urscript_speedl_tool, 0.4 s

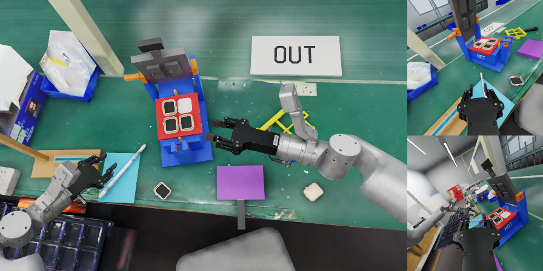R -45 611 244, -96 -3 27, 23 43 87, 39. L -357 764 223, 51 47 72, 72 21 -66, 33. Camera 857, -11 93 35, 99 12 0

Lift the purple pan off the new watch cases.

speedl(in_tool([-0.218, -0.039, -0.124, -0.29, 0.46, 0.86]), a=5) # right
rq_move(109) # right
speedl(in_tool([-0.090, 0.040, -0.052, -0.10, 0.16, -0.46]), a=5) # left
rq_move(133) # left
